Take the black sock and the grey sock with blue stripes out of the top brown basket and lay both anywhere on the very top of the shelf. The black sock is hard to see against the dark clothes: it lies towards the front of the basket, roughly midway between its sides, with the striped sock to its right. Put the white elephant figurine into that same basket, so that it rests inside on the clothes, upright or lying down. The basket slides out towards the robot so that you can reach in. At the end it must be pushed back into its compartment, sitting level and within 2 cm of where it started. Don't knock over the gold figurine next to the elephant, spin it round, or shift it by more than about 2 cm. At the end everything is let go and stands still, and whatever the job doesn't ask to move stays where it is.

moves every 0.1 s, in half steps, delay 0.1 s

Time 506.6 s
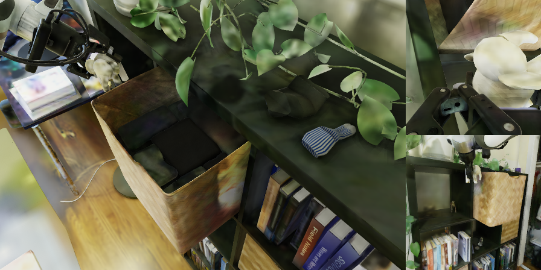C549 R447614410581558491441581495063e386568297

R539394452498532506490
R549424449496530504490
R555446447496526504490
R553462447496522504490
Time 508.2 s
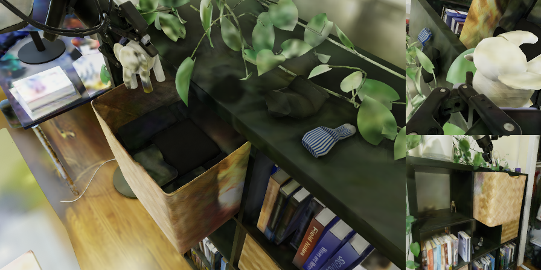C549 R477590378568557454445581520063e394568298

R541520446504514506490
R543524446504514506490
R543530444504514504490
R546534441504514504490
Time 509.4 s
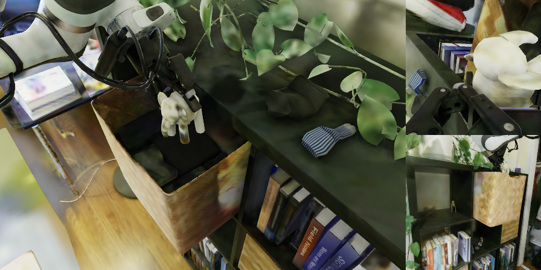C549 R497605355555557439450581531063e401566294

R506574500508494502490
R504572500508494502490
R502564502508494502490
R500558504508494504490
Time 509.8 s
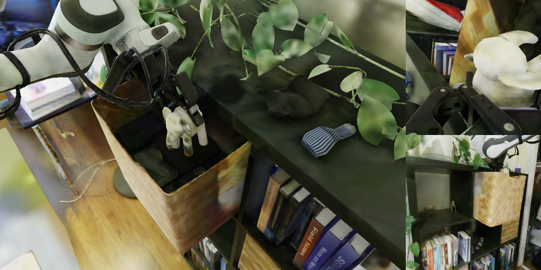C549 R498615354555557439451581531063e401565294

R500550504508494504490
R498544504508494504490
R498540506508496504490
R498538506508496504490
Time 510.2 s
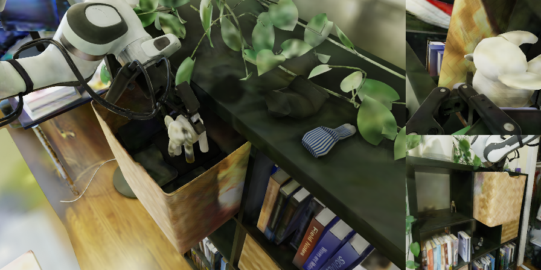C549 R499620354556556439451582530063e401565294

R496538506510496505490
R498536506510496505490
R496536506508496504490
R496530506508496504490
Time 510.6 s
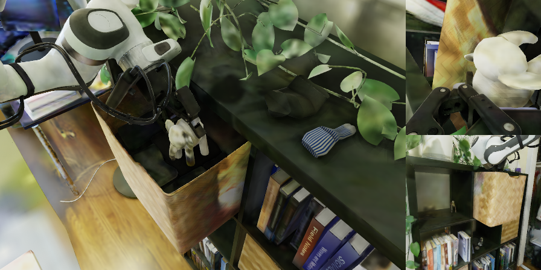C549 R499622354556556439451582530063e401565294

R496526508508496504490
R496522508508496504517
R496520508508496504517
R498518508508496504517
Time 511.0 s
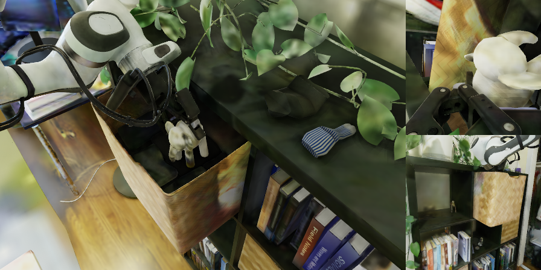C549 R499623354556556439451582530066e401565294

R498518508508496504511
R496518504508498504500
R496516502508498504500
R496512500506500504500
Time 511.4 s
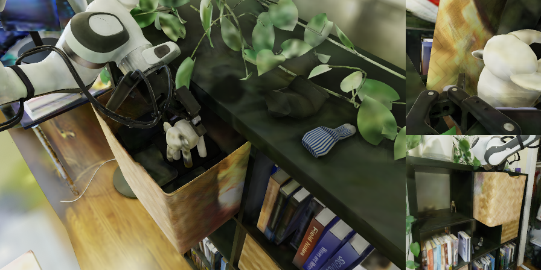C549 R499624355557558441450581531081e401565293

R496508500
R498504500
hold
hold
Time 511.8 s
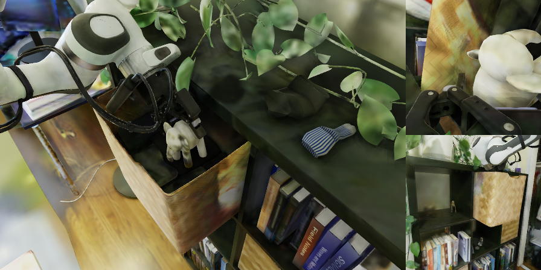C549 R498626355556560443448579533081e402565292

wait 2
R494492506
R487484513
R472466528
R459448542
R453422543
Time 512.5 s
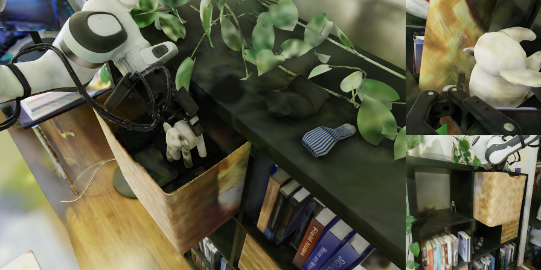C549 R496625357556561444448578534081e402565292

R455402541494502498500
R464384528494502498495
R471374516496502500495
R462392494508500504487
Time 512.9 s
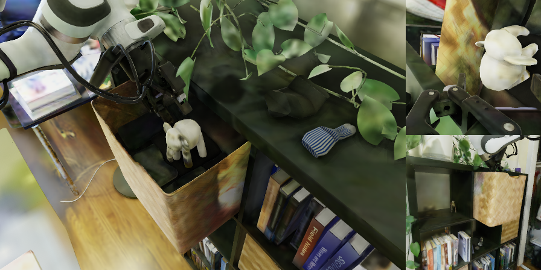C549 R491610363556562446449578536075e401565292

R449416479520500507491
R432442460533498510485
R421458445543498513492
R416472435549498513485
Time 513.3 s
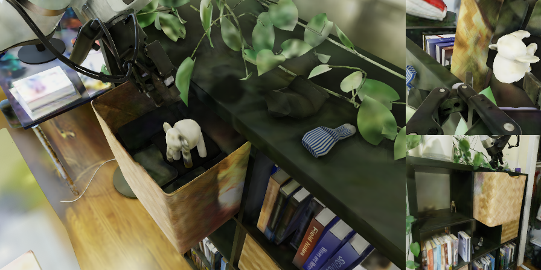C549 R484599361554571455447570547058e404561281

R414484429551496513491
R414498429551494513479
R416512431551494513486
R420532435551492511474
